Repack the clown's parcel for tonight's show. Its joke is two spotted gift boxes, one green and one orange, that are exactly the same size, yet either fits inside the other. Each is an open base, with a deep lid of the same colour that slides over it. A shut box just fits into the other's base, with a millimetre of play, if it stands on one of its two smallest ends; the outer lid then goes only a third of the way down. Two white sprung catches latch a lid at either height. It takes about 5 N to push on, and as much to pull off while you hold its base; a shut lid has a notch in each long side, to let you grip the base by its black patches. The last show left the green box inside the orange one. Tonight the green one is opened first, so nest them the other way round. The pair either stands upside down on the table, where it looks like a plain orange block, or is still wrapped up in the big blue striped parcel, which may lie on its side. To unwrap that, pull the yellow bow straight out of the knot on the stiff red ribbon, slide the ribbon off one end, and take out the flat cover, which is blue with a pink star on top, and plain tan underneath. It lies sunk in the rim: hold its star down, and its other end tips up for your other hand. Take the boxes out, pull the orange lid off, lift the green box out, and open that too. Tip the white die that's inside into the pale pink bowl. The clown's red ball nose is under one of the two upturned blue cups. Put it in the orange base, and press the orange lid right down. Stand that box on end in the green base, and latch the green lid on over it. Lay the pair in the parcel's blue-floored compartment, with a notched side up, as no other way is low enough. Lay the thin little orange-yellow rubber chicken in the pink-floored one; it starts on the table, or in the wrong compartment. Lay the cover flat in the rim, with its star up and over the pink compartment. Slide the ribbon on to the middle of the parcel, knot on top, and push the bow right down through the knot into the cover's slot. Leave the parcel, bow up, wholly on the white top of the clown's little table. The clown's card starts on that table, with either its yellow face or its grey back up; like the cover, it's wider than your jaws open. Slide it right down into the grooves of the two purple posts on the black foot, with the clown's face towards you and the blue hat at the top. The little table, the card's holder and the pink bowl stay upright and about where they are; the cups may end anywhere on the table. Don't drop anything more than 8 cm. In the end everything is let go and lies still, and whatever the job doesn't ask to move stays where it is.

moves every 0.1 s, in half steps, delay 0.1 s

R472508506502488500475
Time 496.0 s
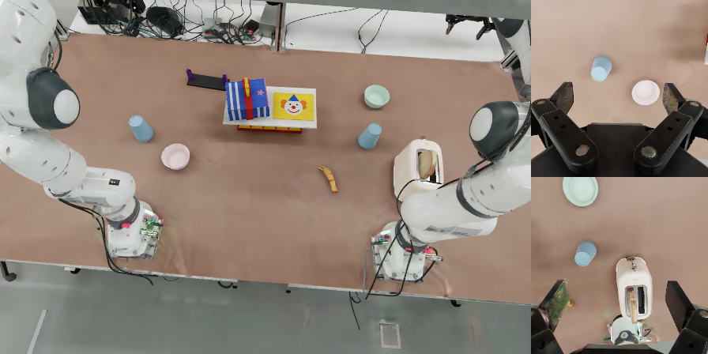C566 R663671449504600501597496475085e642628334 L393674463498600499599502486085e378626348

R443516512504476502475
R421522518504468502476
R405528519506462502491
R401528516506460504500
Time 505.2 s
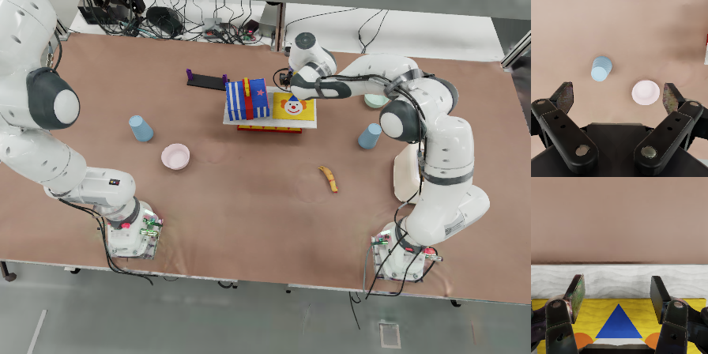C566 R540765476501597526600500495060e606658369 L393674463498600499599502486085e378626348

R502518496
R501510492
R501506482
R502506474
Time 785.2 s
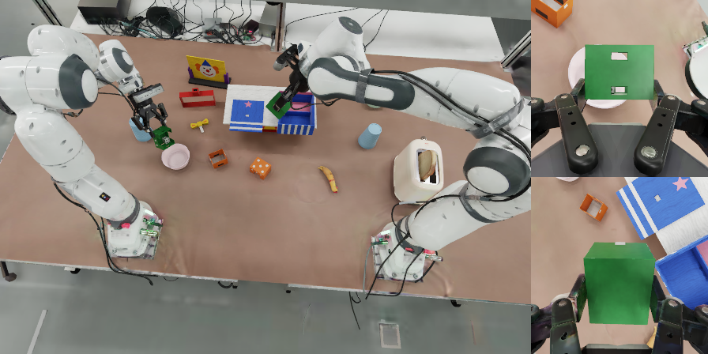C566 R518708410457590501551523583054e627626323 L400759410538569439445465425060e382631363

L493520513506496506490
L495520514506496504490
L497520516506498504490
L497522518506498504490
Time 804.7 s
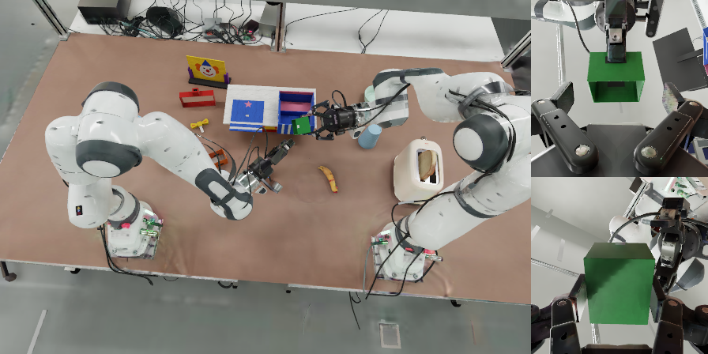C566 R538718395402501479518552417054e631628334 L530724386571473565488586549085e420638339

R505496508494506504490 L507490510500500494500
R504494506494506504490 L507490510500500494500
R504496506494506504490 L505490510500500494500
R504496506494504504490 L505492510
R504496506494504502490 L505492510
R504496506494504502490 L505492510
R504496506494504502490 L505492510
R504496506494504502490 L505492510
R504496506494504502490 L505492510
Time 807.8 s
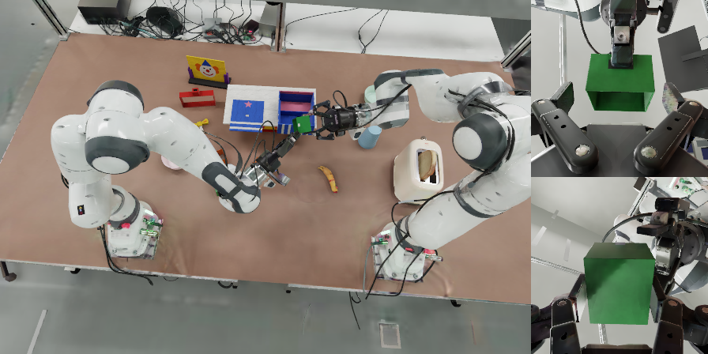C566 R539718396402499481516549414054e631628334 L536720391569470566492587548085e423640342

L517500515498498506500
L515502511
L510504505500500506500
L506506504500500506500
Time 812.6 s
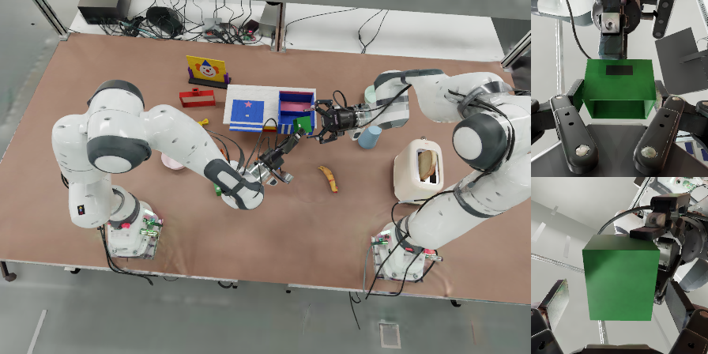C566 R538716395402497480516550415085e631628334 L539720393570472566490587548066e423640342

R503510508 L496496500
R502508506 L496496500
R531506510 L498496500
R559506514 L498496500
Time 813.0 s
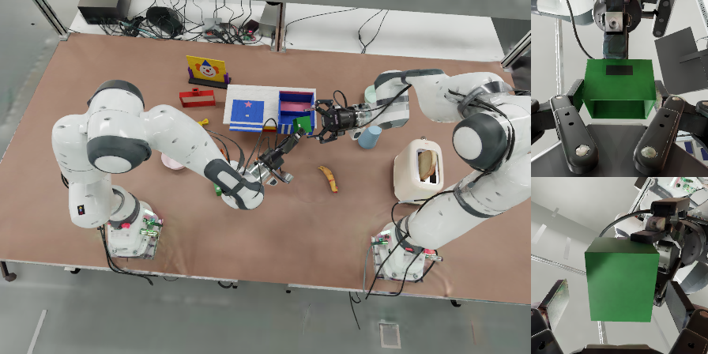C566 R539717396402498481515550415085e631628334 L539720393570472566490587548066e423640342

R573506513 L498496502
R585508508507494485500 L496496502
R587508503514488473500 L496498502
R570506501521486462500 L485508487500500504490
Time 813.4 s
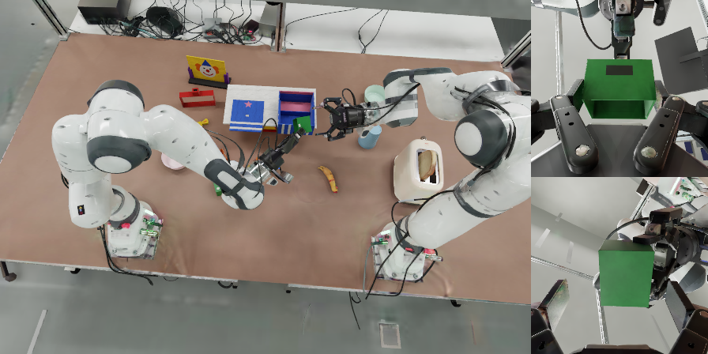C566 R548719400401502483516551415085e633628334 L539720393570472566490587548066e423640342

R554498504525484456500 L472520472499498510490
R540494505524484452500 L474538468500498524490
R537496505524486450500 L475548468501498538490
R533500506524486450500 L482550473502500548490
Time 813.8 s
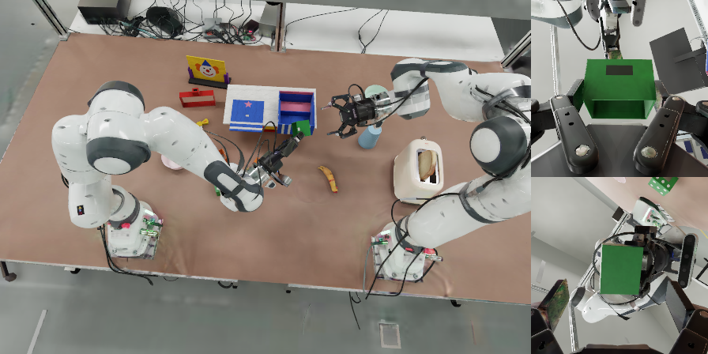C566 R556722401405524479531557424085e639626327 L538725391571477567483586548066e423640341

R532504504524486450500 L483544481502498550490
R532506504524486448500 L483538483502500550490
R535506507524486448500 L483538487502500552490
R535506509524488448500 L485540489502502552490
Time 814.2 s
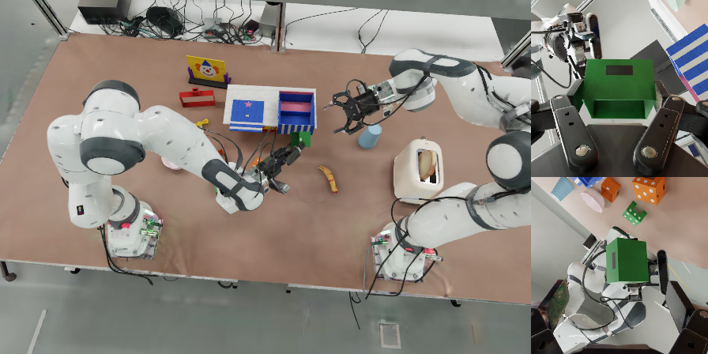C566 R561723402415548479549557435085e643625319 L538735387575496566461578548066e421639341

R537506511524488450500 L489542493502504552490
R539508513524486450500 L494542496502506550490
R543508513524486450500 L494544498502508550490
R545508517526484450500 L496544498502508550490
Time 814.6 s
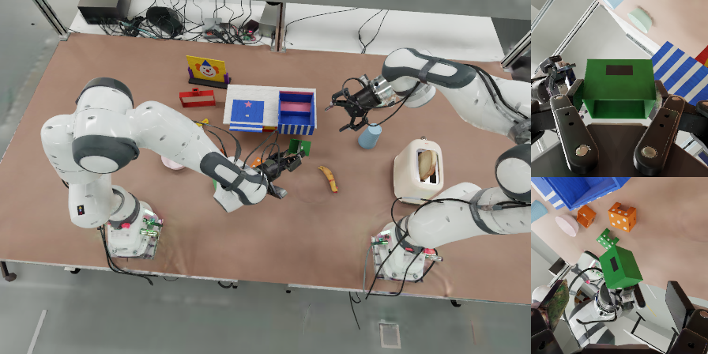C566 R566725404431570481567552446085e645625314 L538744384575517564442564551066e418637341

R548508518526484450500 L496546498502510550490
R552508520526482452500 L498546498502512550490
R556510522524480452500 L500550498502514550490
R562512525523476454500 L500554500502516548490
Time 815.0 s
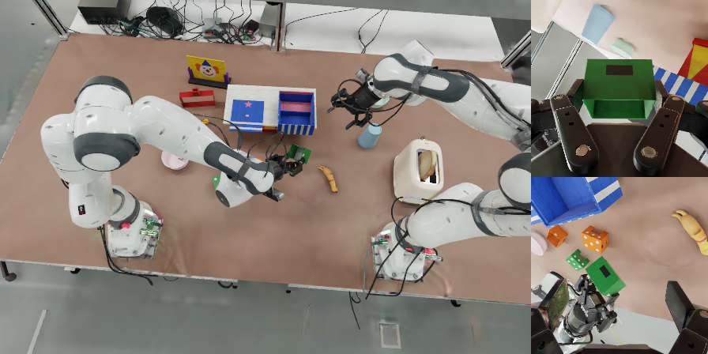C566 R571728405450585486582542461085e645625311 L538751382572537559431547555066e418637342

R564512527523474454500 L502560500502518548490
R569514531521470456500 L506568502500520548490
R571514533521468458500 L508574501500522548490
R575518536519464462500 L510578501498522548490
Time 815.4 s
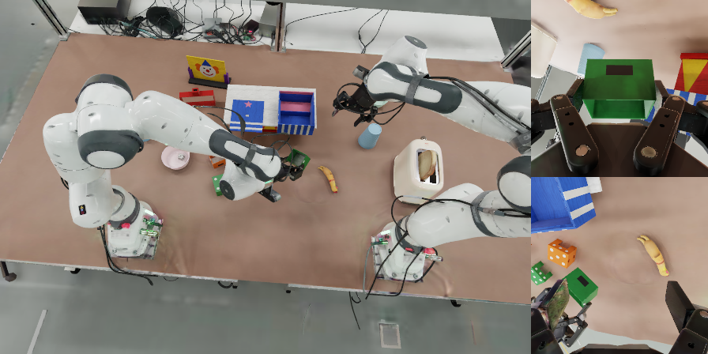C566 R579730408469595491594528479085e644625310 L538758379566554552428528563066e419638344

R579520538520458466500 L510580501498524548490
R585524542518454473500 L510580501495526546490
R590528543516450477500e481498513 L510582501495528544490
R594534543513448483500e483498519 L508592503495526542490
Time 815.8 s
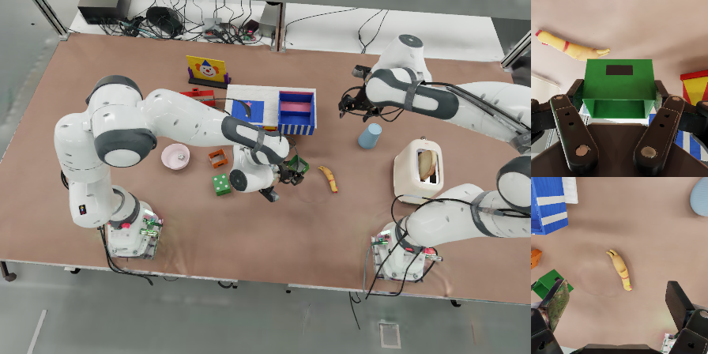C566 R588732411483599496599517501085e643625310 L538767377557570543432512572066e424642347

R598538543509446485500 L508602503495526538490
R598540543507444487500 L504608504496518526490
R598540543505444490500 L502610506497510516490
R598540543505444488500 L501594508499502508490
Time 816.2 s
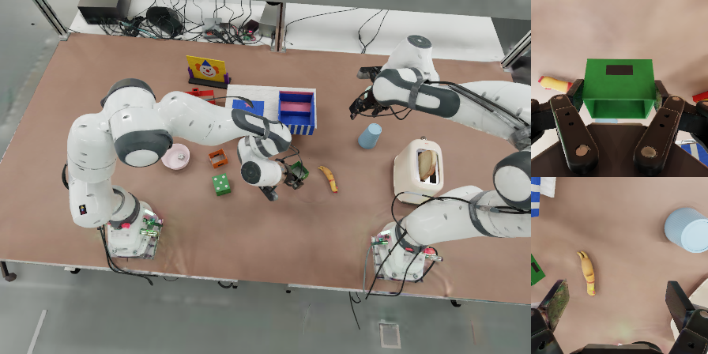C566 R600736416487599498595513528085e643625311 L539779376548580535440502580066e430648350

R598540543505444486500 L503574508
R573530533503460486500 L505546510
R567528531503464486500 L505526510
R562524529503466484500 L503514508
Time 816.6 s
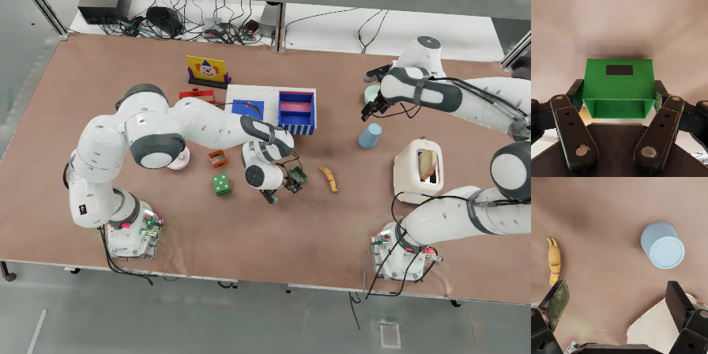C566 R611740420489599498585510551085e643625314 L539788376546582534441500581066e435653351

R565522531503466484500 L499510508
R554518526503476486500 L496510506
R550518526501478486500 L494512506
R546516525501480486500 L494512506
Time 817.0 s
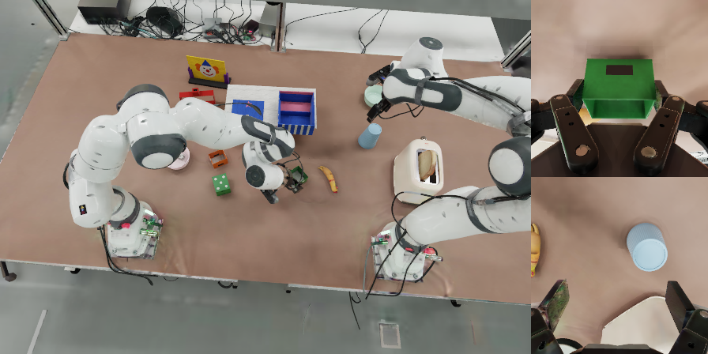C566 R616742422492600499578507563085e643625316 L540788376546582534441500581066e436654351

R546516525501480486500 L494512506
R546516525501482486500 L494512506
R544514523501484488500 L494512506
R544514523501486488500 L496510506
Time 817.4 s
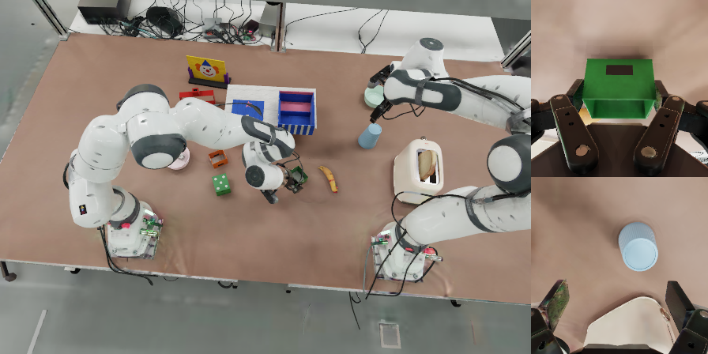C566 R619743423494600500572504569085e643625317 L540788376547582534441500581066e436654351

R544514523501486488500 L496510506
R542512521499488488500 L498508506
R535510517499490488500 L500504506
R529510516499494488500 L502502506
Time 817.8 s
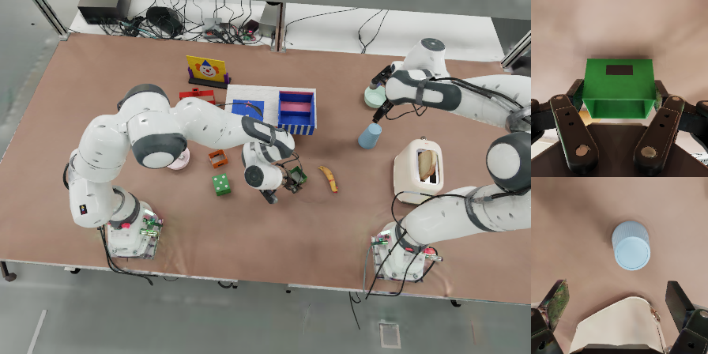C566 R622744424495600500568503573085e643625318 L539790376546582534440501580066e436654352

R527508516499496490500 L502502504
R525508516499496490500 L500502504
R525506514499496490500 L500502504
R525506514499496490500 L500502506
R525506514499496490500 L500502506
R525506514499496490500 L500502506
R525506514499498490500 L500502506
R525506514499498490500 L500502504
R525508514499498490500 L500504504
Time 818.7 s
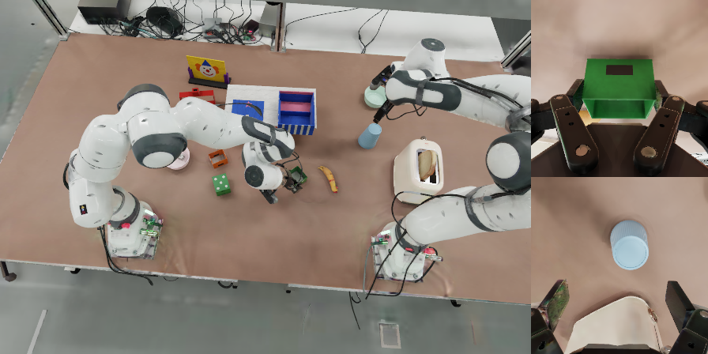C566 R622744424496600501567502574085e643625318 L539789376547582534440501580066e436654352

R525508514497498490500 L500502504
R525508514497498490500
R525508514497498490500
R525506514499498490500
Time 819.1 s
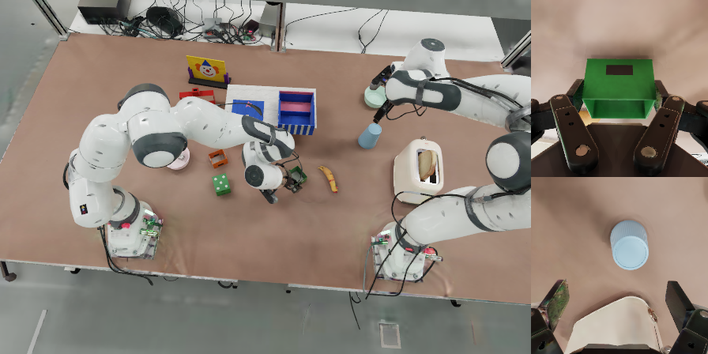C566 R622744424496600500567502574085e643625318 L539790376546582534440501580066e436654352

R525506514499498490500
R521504514499498492500
R517504513499498492500
R515502513500498494500
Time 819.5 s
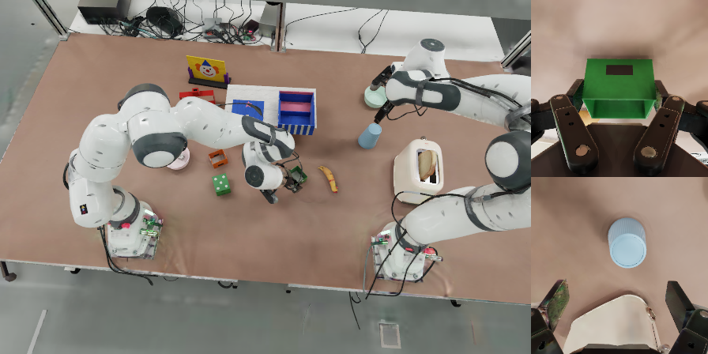C566 R623745425497600500567502574085e642625318 L539790377546582534440501580066e436654352

R515502513500498494500
R515502513500498494500
R515502513500498494500
R515502513500498494500
R513502511498500494500
R509502507
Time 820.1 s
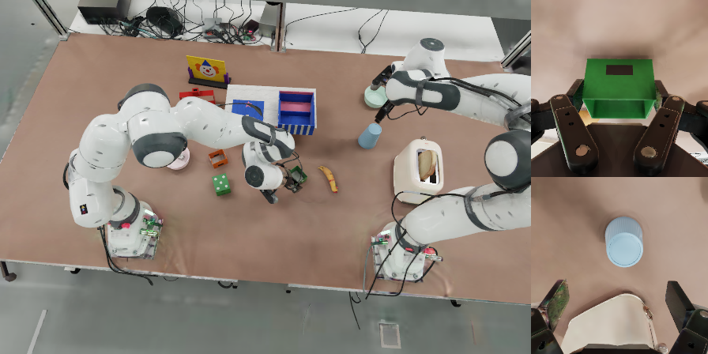C566 R625745426499600501567501575085e642625319 L539790377546582534440500580066e436654352

R504502504
hold
R500498496
R500498494
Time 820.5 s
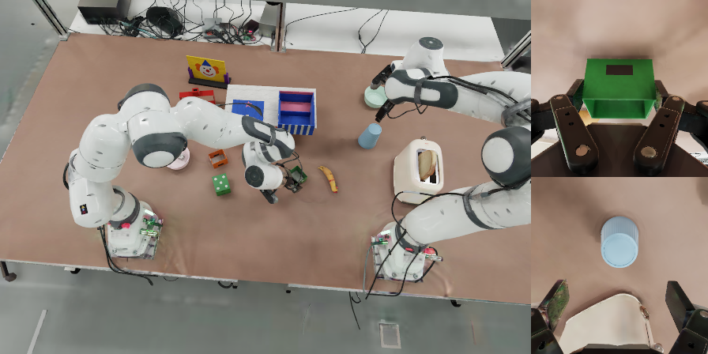C566 R625746427500600500567500574085e641625321 L539790377546582534440500580066e436654352

R500496494
R500496494
R500526494 L500502500500500500520
R500556494 L500502500500500500520
R500586494 L500500500500500500520
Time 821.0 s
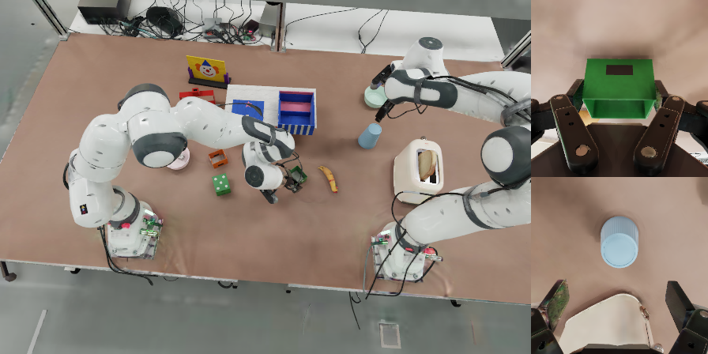C566 R625746427500600500567500574085e641625322 L539790377546582534440500580068e436654352

R499578492 L500500500500500500514
R497584490
R495584490
R493562490
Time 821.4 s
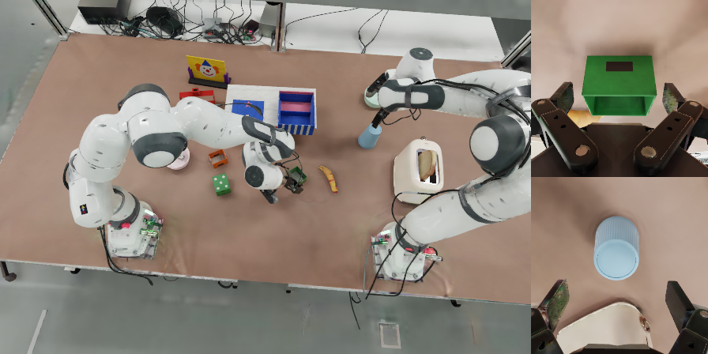C566 R626758427502600499566499575085e638626329 L539790377546582534440500580085e436654352

R493540488 L489482493
R491518489500502506500 L481468485
R489502489501502508500 L475456482
R489496489501502508500 L473456484
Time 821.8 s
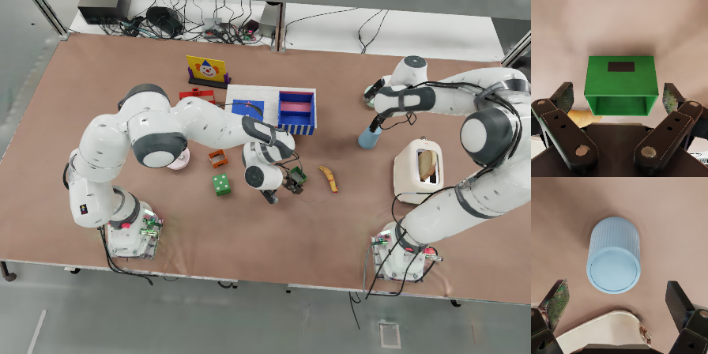C566 R627765428503600499566498575085e636628334 L540789376547582534440501580085e436654352

R489496489501502508500 L465452487
R489496489500502506500 L459454487
R489496489500504506500 L457456487
R489496489500504506500 L459458487
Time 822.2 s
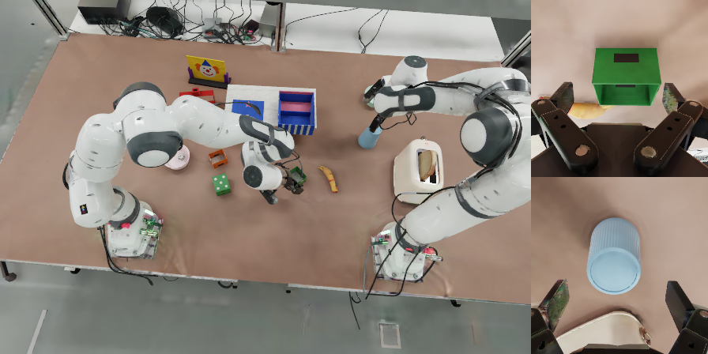C566 R627765428503600499565499576085e636628334 L539786375548581534441501581085e434652351

R489496489500504506500 L459460487
R489496489500504506500 L461462489
R489496489500504506500 L461464489
R491496489500502506500 L461466489
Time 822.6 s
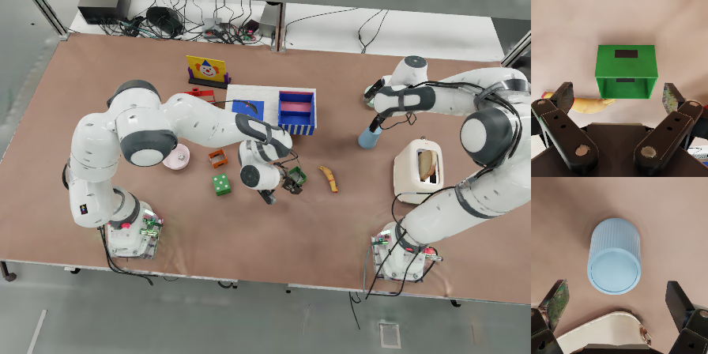C566 R626765428503600499566499575085e636628334 L538782373548581533441502581085e431649351

R493496488 L463472493
R493496490 L467476494
R495496490 L470480496
R495494490 L472480496
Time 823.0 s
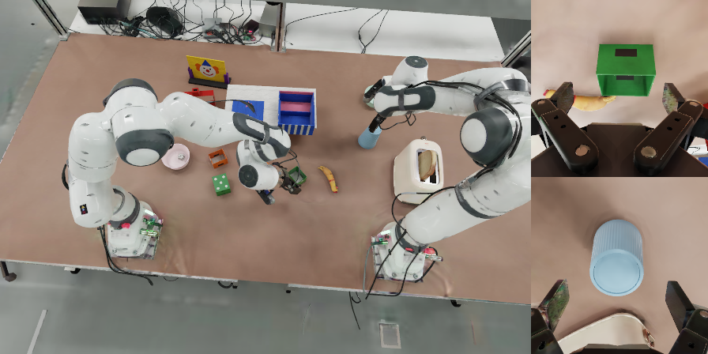C566 R626765427501600499567500575085e636628334 L537781373548581533440502580085e430648350

R495494490 L472482496
R495494490 L472480496
R495494490 L474480496
R495494490 L474480496
R495494492 L474480498
R495494492 L474480498
R498494496 L474480498
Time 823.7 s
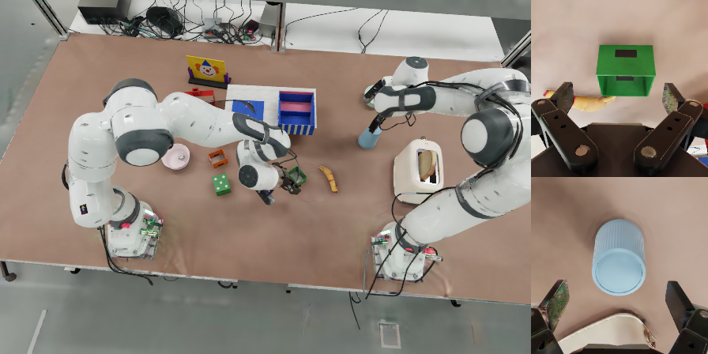C566 R626765427501600499566500575085e636627333 L536781372548581533440502580085e430648350

R498496496 L474480498
L474480498
L474482498
L480486498
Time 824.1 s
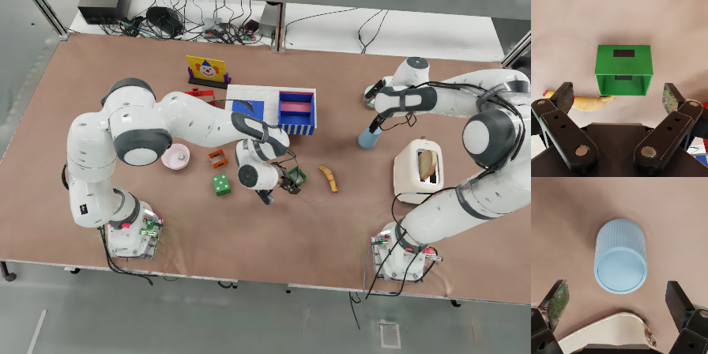C566 R626765426500600499566500575085e637627332 L535780372547581534440502580085e429647350

L486492497
L494498498
L498504498
L500504498
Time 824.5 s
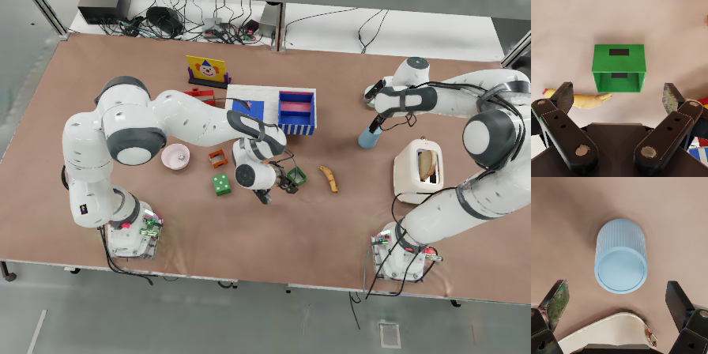C566 R625764426500600499566500575085e637627332 L533778372547581534440501580085e427645349

L500504498
L500504498
L502504498
L502504498
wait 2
R500512502
R500524502
R500536502
R502546502
R504552506
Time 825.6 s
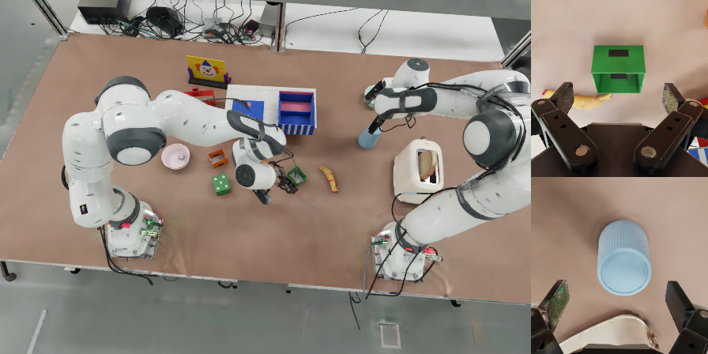C566 R625766425499600500566501575085e636627332 L533778372546582534440501580085e427645349

R505552508
R505548512
R503538512
R503534512
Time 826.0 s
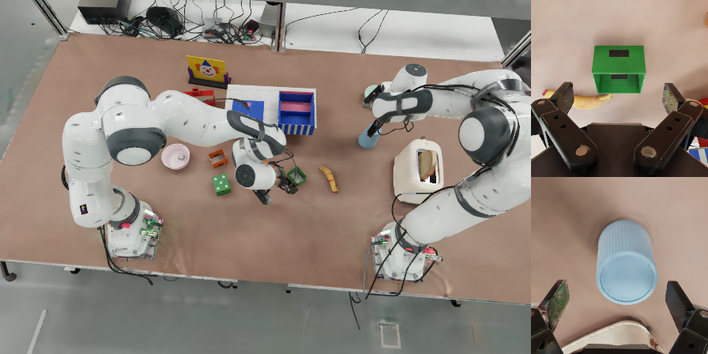C566 R625770425499600500566501575085e635628335 L533778372546582534440500580085e427645349

R501532512
R501534512
R501538510
R501534510
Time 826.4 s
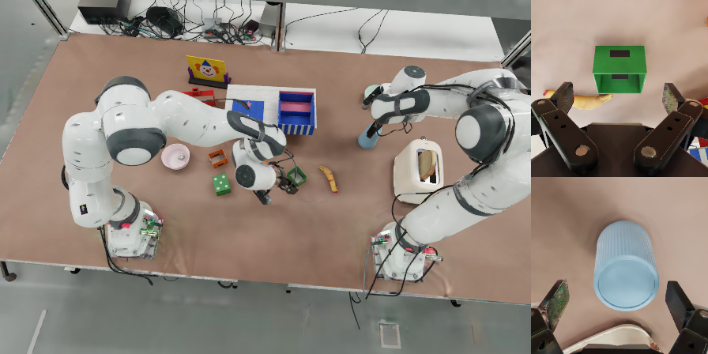C566 R625772425499600500566501575085e635629337 L533778372546582534440500580085e427645349

R501528510
R501524510
R499520510
R499518510
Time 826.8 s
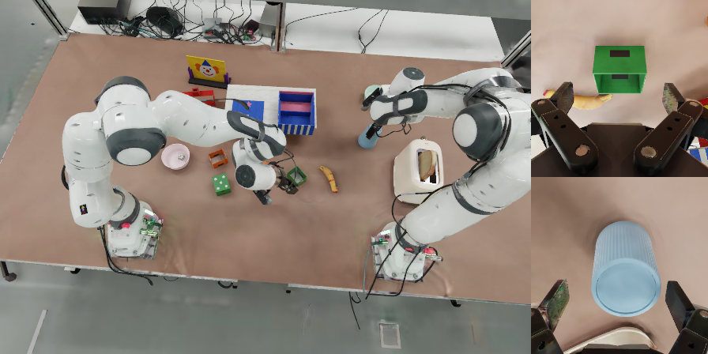C566 R625774425499600500566500575085e634629338 L533778372546582534440500580085e427645349

R499518510
R499518510
R499518510
R501516510
R501512510
R501506510
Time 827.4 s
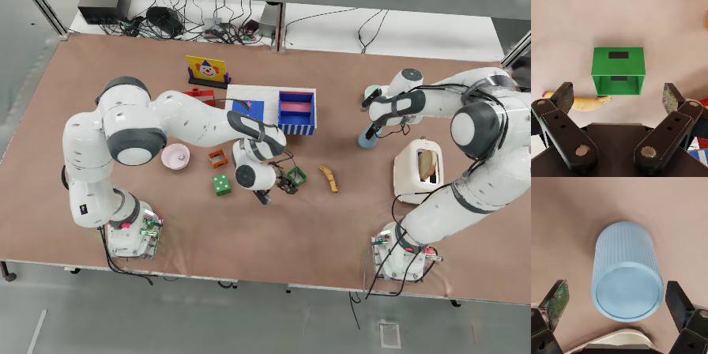C566 R625776425500600500566500575085e633630339 L533779372546582534440500580085e427645349

R501502510
R501498508
R500498506
R500498504
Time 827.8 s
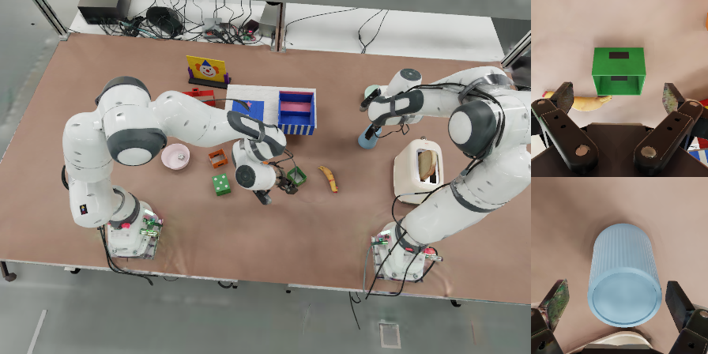C566 R625777426500600500566500575085e633630341 L533779372546582534440500580085e427645349

hold
hold
hold
hold
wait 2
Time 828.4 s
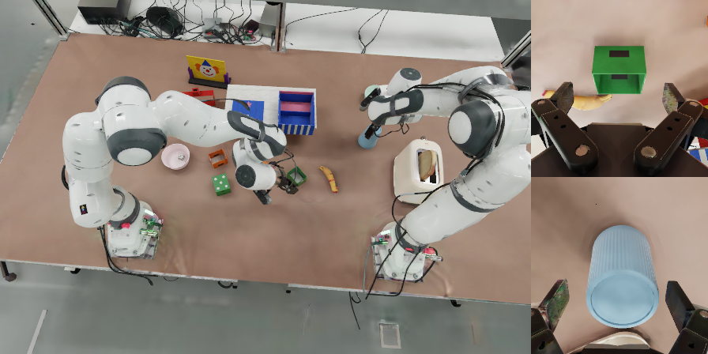C566 R625776426500600500566500575085e633630341 L533778372546582534440500580085e427645349

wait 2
R502500498500502500460
R502500498500502500460
R502500500500502500460
R502500500500500500460
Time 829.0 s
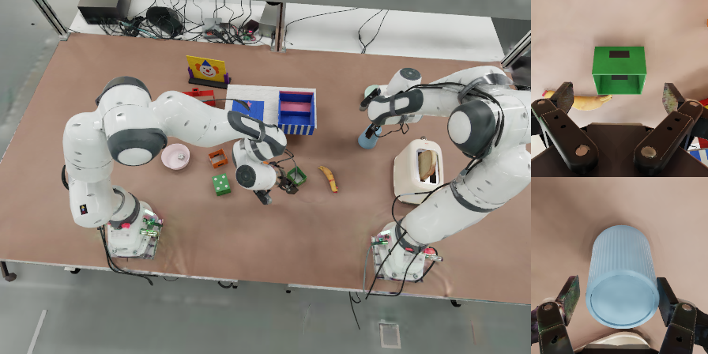C566 R625776426500600500566500575064e633630341 L533779372546582534440500580085e427645349

R502500500500500500460
R502500500500500500460
R502498500500500500460
hold
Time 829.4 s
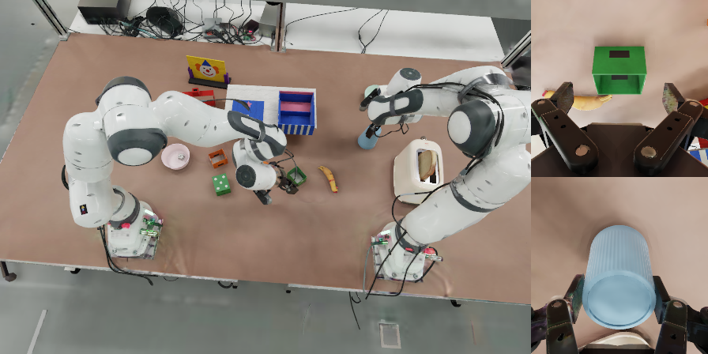C566 R625777426500600499566500575059e632630341 L533779372546582534440500580085e427645349

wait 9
L477482510494490498500
L453466520486478497500
L440456523484474497500
L418440528482470497500
L402426529480468498500
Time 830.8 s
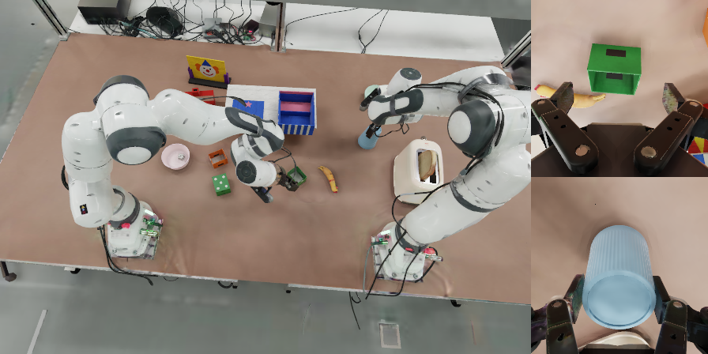C566 R625777426500600499566500575059e633630341 L531777374544583533433507574085e425644349

L400426526482470497500
L392424526482470497500
L389426522482468497500
L395434518484472499500
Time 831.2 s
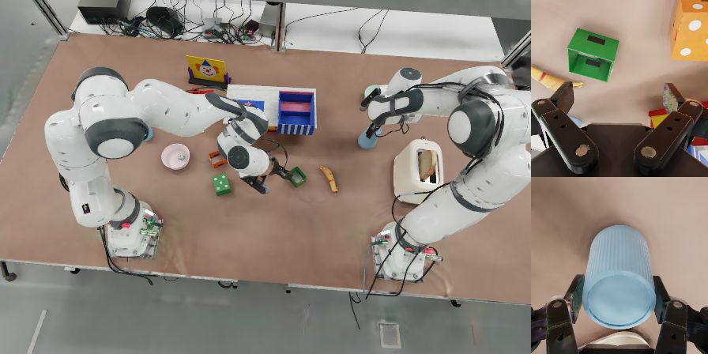C566 R625777426500600499566500575059e633630341 L523769379541586531422516560085e416637349

L393436516484470499500
L389436516482468499500
L397442514484472499500
L391442516484470499500
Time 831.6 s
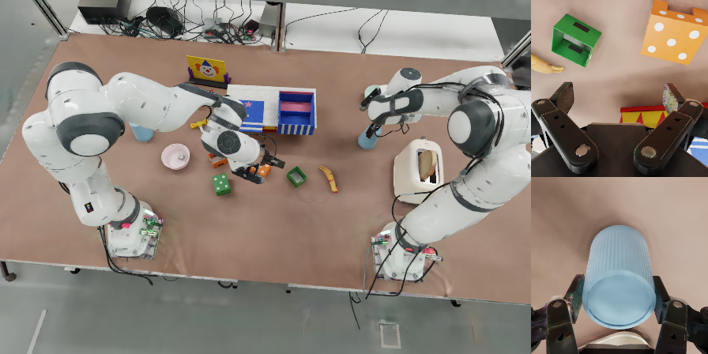C566 R625777426500600499566500575059e633630341 L513762383538588528413523544085e405632347

L387442517484468499500
L397450512488472501500
L391452512488470503500
L385452515486466505500
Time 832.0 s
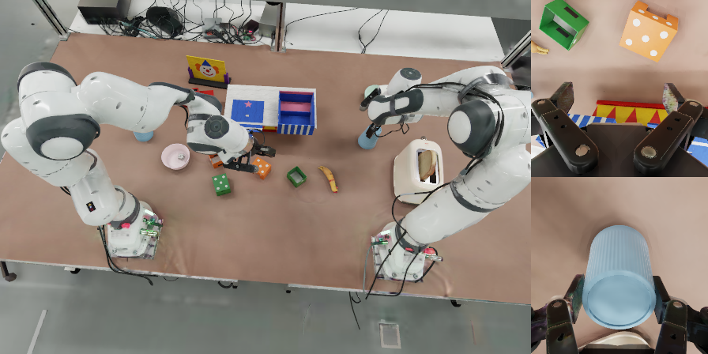C566 R625777426500600499566500575059e633630341 L503755387536590525408529526085e394628342

L397458514488470505500
L393456514486468505500
L391456512484466503500
L404464503486472503500
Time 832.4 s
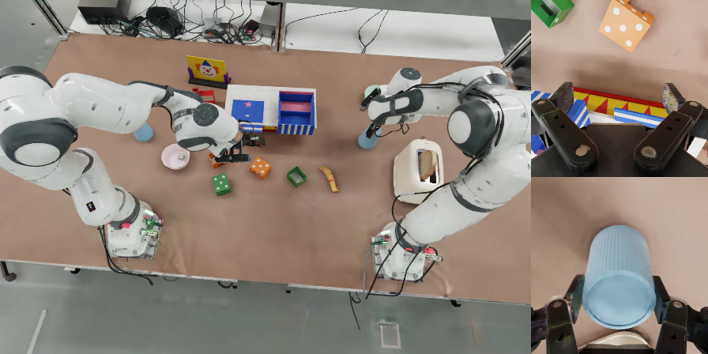C566 R625777426500600499566500575059e633630341 L492750392531592524405531506085e385626338

L400462504486470503500
L394462504484468503500
L406466499486472503500
R500470498 L406466501486468503500
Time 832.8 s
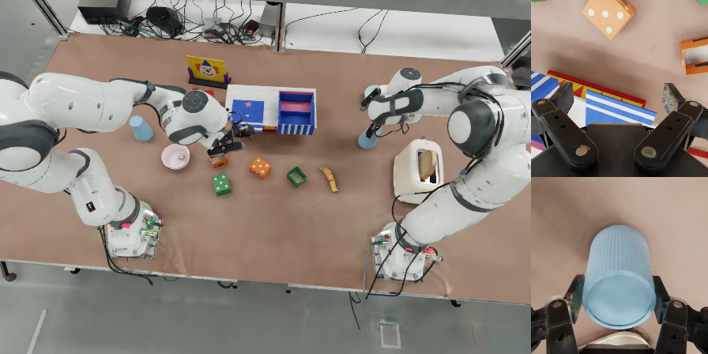C566 R625777426500600499566500575059e633630341 L481746396527594522405530488085e376625334

R500440498 L404466501484466503500
R500424500 L408470501484466503500
R510408505 L404470505486464503500
R521404510 L402470505486462503500
